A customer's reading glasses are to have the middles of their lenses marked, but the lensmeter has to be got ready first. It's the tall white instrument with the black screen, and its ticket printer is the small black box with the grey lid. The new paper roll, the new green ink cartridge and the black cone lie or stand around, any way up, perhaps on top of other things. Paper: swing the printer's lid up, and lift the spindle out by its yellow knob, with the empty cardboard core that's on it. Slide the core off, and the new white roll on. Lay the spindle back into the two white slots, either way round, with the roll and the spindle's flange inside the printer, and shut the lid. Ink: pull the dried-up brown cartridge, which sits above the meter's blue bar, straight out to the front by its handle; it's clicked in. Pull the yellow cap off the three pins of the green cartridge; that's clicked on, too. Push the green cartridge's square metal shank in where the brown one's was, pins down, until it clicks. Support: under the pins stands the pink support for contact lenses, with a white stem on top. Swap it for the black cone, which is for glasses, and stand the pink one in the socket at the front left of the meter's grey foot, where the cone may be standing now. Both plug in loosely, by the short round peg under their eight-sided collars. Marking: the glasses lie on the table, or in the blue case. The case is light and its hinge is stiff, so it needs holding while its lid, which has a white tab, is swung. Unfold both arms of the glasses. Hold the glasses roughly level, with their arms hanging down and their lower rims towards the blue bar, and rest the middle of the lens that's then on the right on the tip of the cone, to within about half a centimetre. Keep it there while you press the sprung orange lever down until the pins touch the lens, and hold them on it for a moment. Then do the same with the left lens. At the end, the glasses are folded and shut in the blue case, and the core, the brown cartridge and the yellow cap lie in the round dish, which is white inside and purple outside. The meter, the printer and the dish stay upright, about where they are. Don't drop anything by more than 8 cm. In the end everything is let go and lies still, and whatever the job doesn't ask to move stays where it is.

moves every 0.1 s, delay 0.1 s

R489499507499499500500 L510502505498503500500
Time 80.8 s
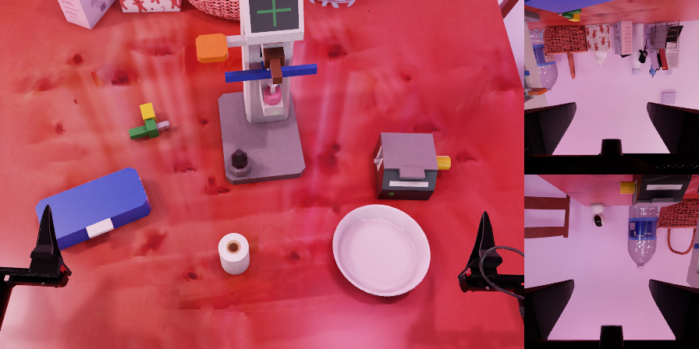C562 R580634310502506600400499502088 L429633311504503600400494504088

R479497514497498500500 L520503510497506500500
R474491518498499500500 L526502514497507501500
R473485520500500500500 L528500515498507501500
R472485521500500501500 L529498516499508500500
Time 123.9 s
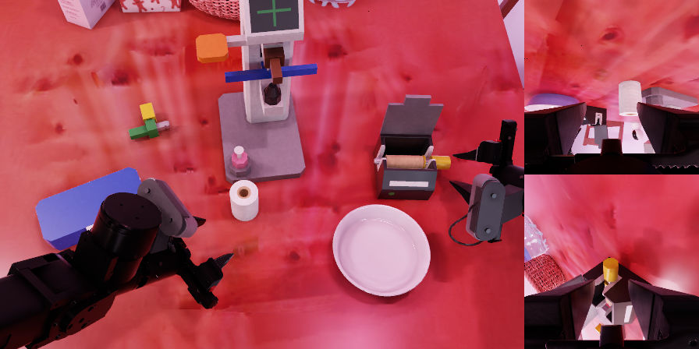C562 R574663342461565565498570429039 L488662314560566545439501579063

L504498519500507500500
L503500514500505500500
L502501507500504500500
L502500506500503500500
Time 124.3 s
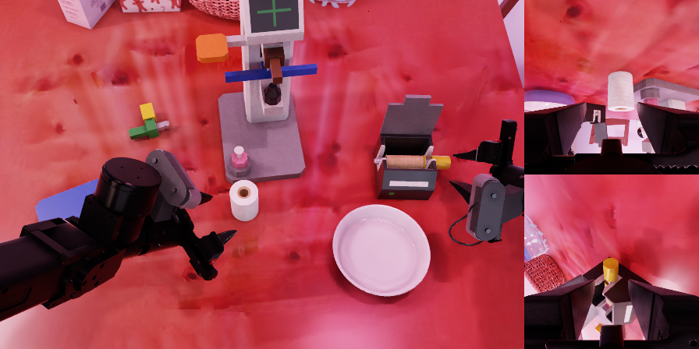C562 R574663342461565565498570429039 L489662320562566542444500583063

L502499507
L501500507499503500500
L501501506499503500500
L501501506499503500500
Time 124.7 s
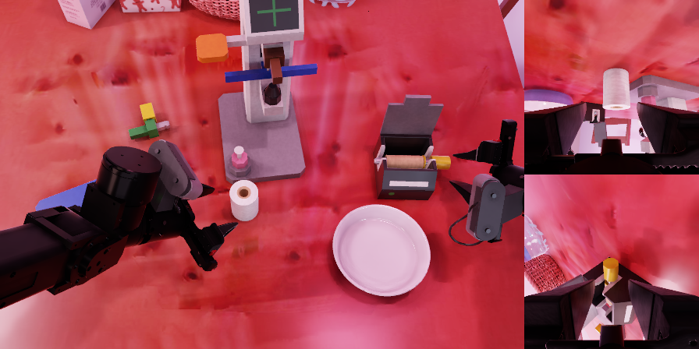C562 R574663342461565565498570429039 L489661324564565541446500584063

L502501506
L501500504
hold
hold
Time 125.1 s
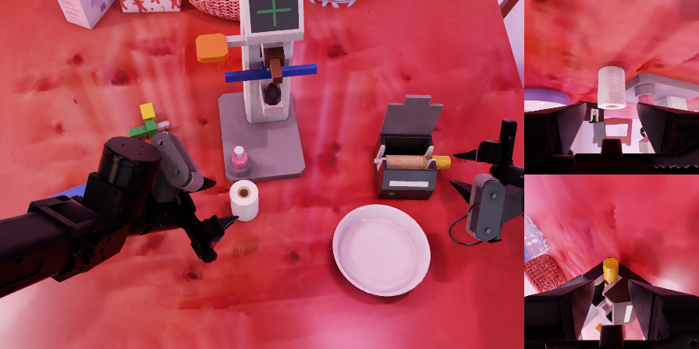C562 R574663342461565565498570429039 L489661326564565540447500585063

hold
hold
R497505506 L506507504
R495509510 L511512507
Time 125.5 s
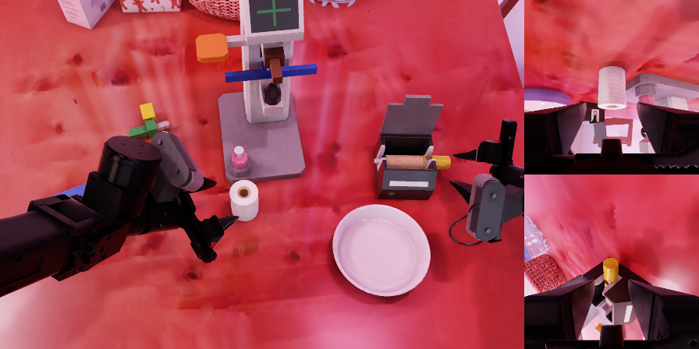C562 R574663342460565565498570429039 L490662326564566539448501585063

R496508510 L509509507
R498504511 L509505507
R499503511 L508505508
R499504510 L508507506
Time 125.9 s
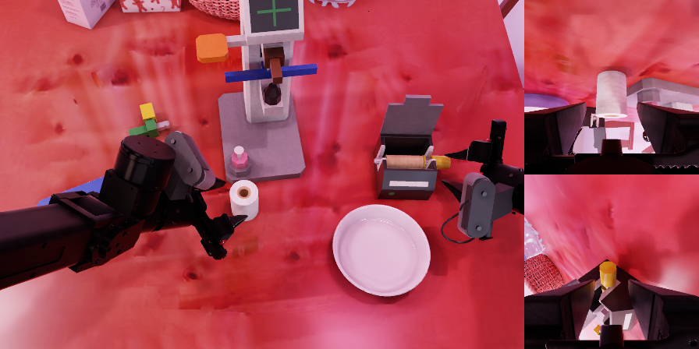C562 R572667344459565564498570428039 L493666328565566538448501586063

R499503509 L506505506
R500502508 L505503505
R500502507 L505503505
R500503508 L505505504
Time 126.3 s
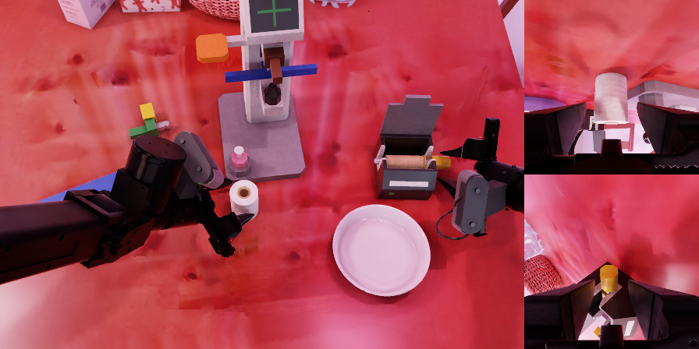C562 R571668346459565564498570428039 L495668330565566538448501586063

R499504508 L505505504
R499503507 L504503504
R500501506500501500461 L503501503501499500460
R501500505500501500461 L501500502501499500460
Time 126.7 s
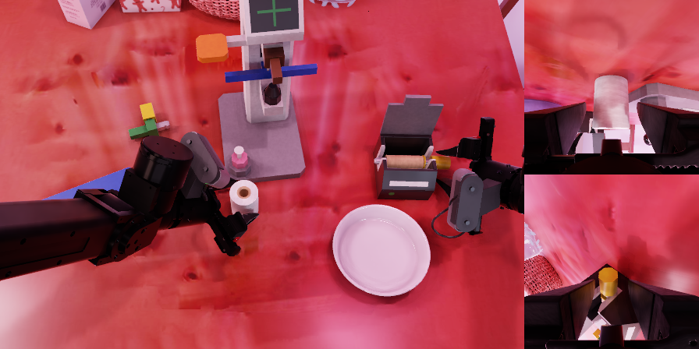C562 R570669347459565564498570428026 L497670330565566539448501586050

R502500504500501500474 L501500501500499500460
R501502501500501500481 L500500501500499500460
R501501502500501500481 L500500501500499500460
R501501502500501499481 L500501500500499500460
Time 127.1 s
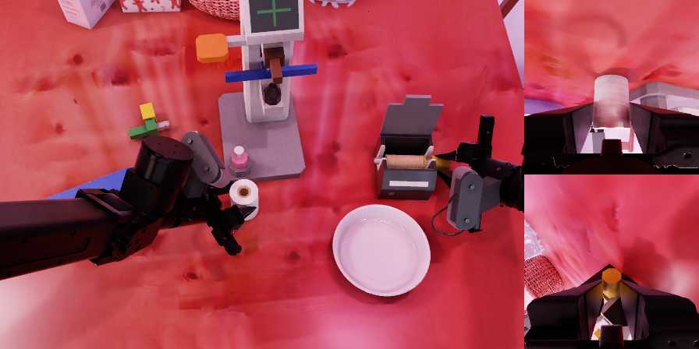C562 R570669348459565565498570429020 L497669331565566539448500586042

R501501502
R502501502
R502501502
R501501502
R501501502
R502501502
R502501502
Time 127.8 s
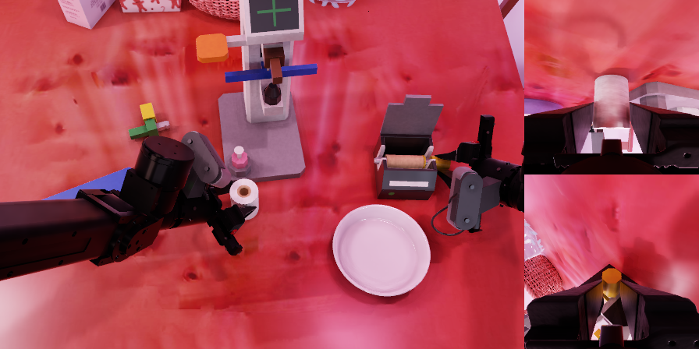C562 R570669348459565565498570429020 L497670331564566539447500585042

R501501501
R501501501
R502501502
R502501502
R501501501
R501501502
R501494502 L500494500
R502486501 L500487500
R501478502 L500478500
R500475502 L500473501
R500469501 L500477500
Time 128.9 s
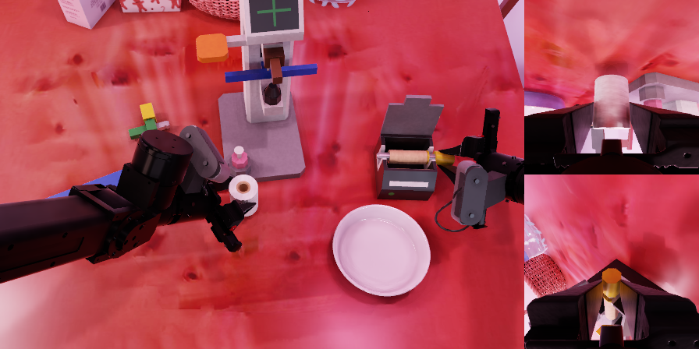C562 R570662348460565565498570429020 L497663331564565540447500585042

R500464500 L500482499
R500473500500500500490 L500489499
R496489486500495497490 L500494500
R492500471501490494490 L500497500
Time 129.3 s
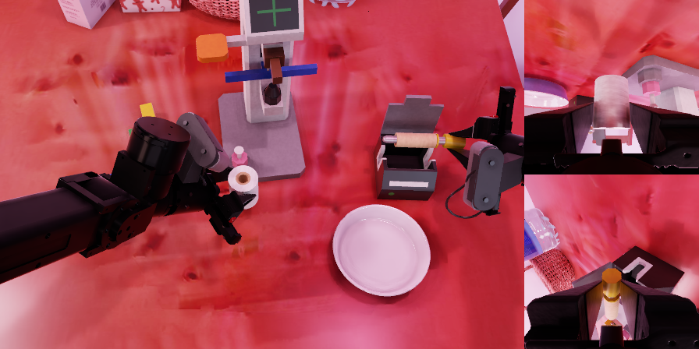C562 R570653346460565564500570429020 L497659330564566539447501585042

R491502470501489494490 L500497501
R490504470502488494490 L500497501
R489506467502487493490 L500496501
R489506467502487494490 L500496501
